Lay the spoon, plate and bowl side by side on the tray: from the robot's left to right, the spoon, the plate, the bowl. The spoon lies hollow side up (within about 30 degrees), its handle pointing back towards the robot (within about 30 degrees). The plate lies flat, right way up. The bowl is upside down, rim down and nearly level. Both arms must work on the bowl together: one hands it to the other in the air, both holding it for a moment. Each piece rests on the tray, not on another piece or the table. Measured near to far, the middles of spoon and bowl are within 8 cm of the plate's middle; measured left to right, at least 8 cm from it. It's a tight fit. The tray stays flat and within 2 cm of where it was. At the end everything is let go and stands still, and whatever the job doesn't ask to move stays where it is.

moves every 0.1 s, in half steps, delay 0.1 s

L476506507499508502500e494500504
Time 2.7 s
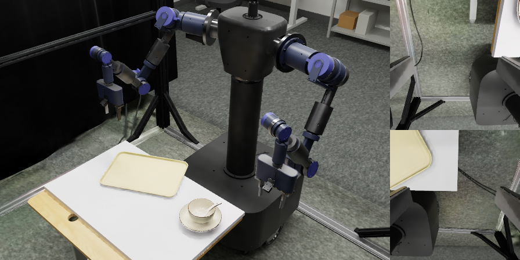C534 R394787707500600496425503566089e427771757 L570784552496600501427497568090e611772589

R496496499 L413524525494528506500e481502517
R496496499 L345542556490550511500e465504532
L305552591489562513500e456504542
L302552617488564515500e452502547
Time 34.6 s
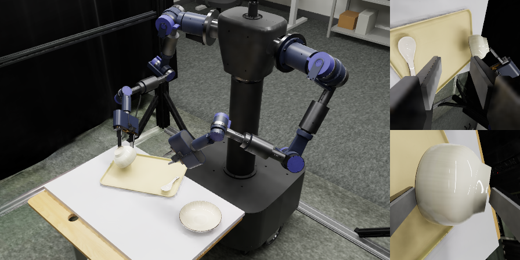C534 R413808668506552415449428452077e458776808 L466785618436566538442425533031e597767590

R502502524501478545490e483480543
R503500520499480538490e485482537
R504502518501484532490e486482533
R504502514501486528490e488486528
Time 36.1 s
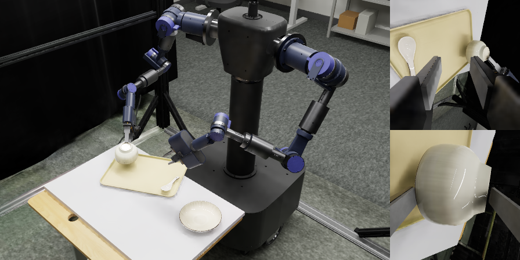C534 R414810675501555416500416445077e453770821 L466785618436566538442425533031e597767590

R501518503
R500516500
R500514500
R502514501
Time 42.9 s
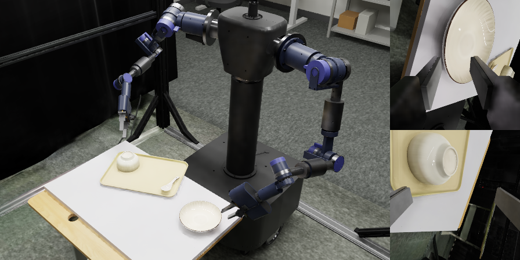C534 R407801689500554416501416446089e439755838 L528815566433571522432430521031e644779605

L497520503
L497520501
L497518501
L497514501
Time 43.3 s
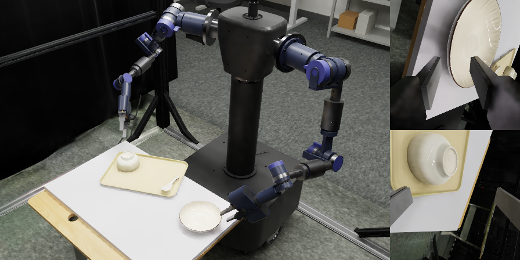C534 R407801689500554416501416446089e439755838 L527820566433571522432430520031e643779606

L496510501500500500491
L493510502500500500491
L492508504
L492508504
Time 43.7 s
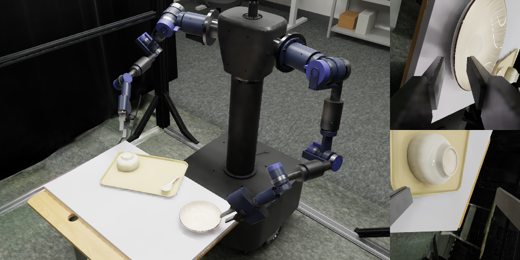C534 R407801689500554416501416446089e439755838 L526823567433571522432430520023e643779607

L493508502
L496506501
L496506501
L496506501
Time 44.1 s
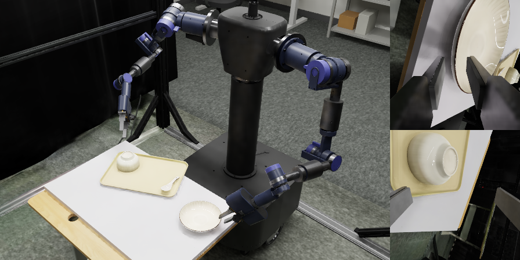C534 R407801689500554416501416446089e439755838 L525824567433571522432430520023e642779607

L495504502
L497504501
L497504501
L496504501
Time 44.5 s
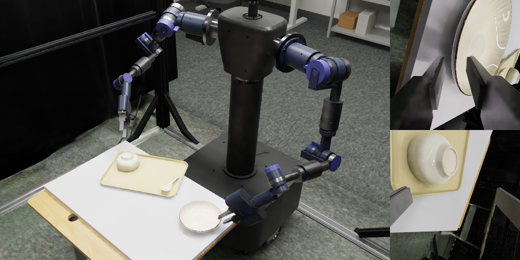C534 R407801689500554416501416446089e439755838 L524825568433571522432430520023e641780607

L496504501
L497504501
L497504501
L497504501
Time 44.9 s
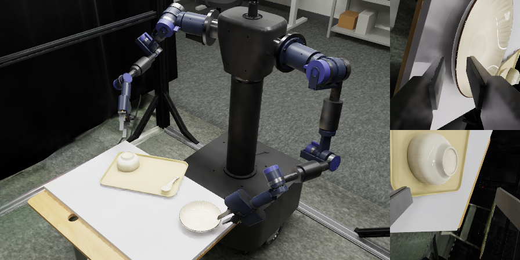C534 R407801689500554416501416446089e439755838 L524826568433571522432430520023e641780607

L497504501
L496504501
L496504501
L497502501
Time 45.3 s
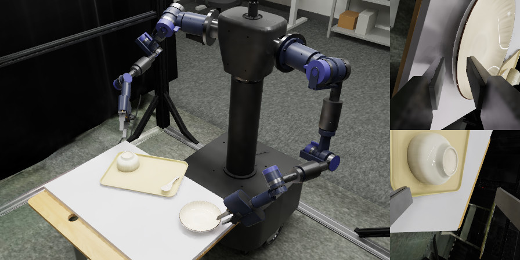C534 R407801689500554416501416446089e439755838 L523827568433571522432430520023e640780608

hold
hold
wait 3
L500502500500500500478
L500500500500500500478
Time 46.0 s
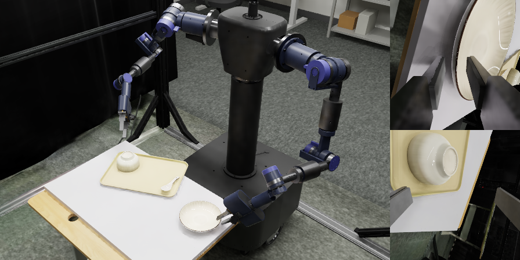C534 R407801689500554416501416446089e439755838 L523827568433571522432430520015e640780608

L500500500500500500494
L500500500500500500494
L500500500500500500494
L488464509
L478428520
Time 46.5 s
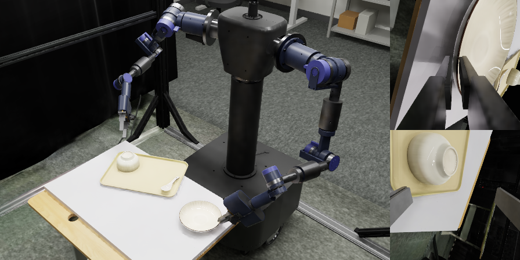C534 R407801689500554416501416446089e439755838 L523828568434571522432430520007e640780608

L471414524
L471414524
L483450513
L495486502
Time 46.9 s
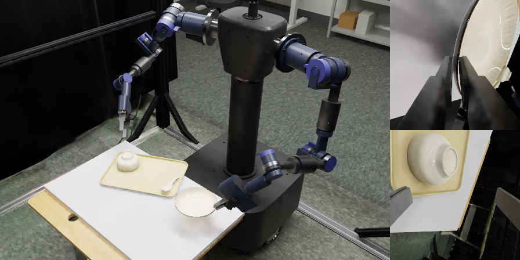C534 R407801689500554416501416446089e439755838 L518811573434572522431430520007e636780606

hold
hold
hold
hold
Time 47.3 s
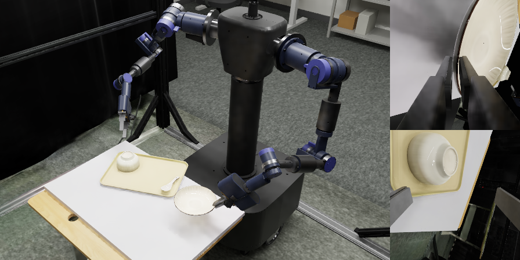C534 R407801689500554416501416446089e439755838 L517810574434572522431431520007e635780606

L495500502e498500499
L483502513501498498494e492500497
L465506526501496496494e483498494
L449508542500496494494e475498491
L437508554501494492494e466496488
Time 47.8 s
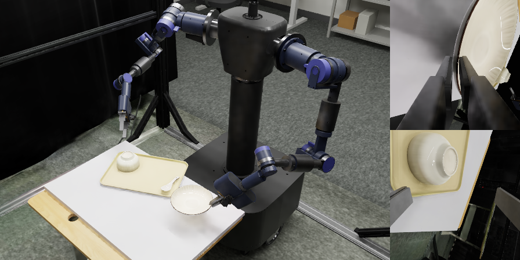C534 R407801689500554416501416446089e439755838 L514811576435573521430431519007e634780605

L426508565501492492494e460494486
L419508573500492494494e454494486
L417506585498492495494e451492487
L418504594497492497494e450490487
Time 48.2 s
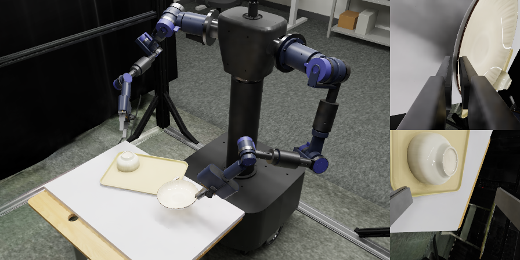C534 R407801689500554416501416446089e439755838 L497813591438577517424436512007e625778602

L421502599496494501494e449490488
L426500603495494502494e448488490
L433500608496494505494e448488492
L440498606495496507494e451488494
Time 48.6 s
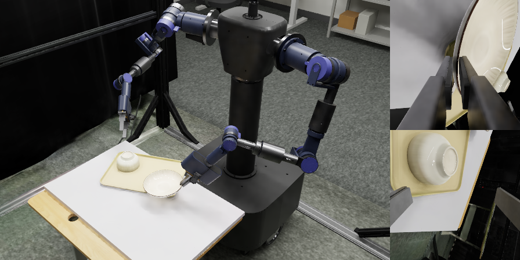C534 R407801689500554416501416446089e439755838 L481814613437577512423436508007e614776600

L452498602497498508494e453488496
L461498594497500508494e459488496
L471500583497502508494e465490498
L480500569500502506494e473492499
